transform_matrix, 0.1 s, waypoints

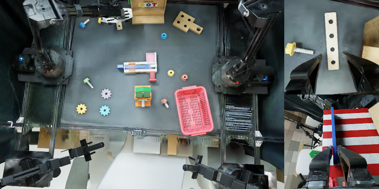R 272 -74 323, -50 81 -31, 58 5 -81, 8. L 282 148 30, 40 11 -91, 25 -97 -1, 48. Camera -311 -21 1048, 18 1 -98, 6 -100 0
right matrix: 0.641 0.579 -0.505 0.272 0.588 0.053 0.807 -0.074 0.494 -0.814 -0.307 0.323; gripper: 0.008
left matrix: 0.884 0.246 0.397 0.282 0.221 -0.969 0.108 0.148 0.411 -0.008 -0.911 0.030; gripper: 0.048

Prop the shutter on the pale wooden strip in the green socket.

right matrix: 0.635 0.591 -0.498 0.272 0.587 0.050 0.808 -0.073 0.502 -0.805 -0.316 0.324; gripper: 0.000
left matrix: 0.879 0.244 0.409 0.285 0.223 -0.970 0.099 0.148 0.421 0.004 -0.907 0.035; gripper: 0.047
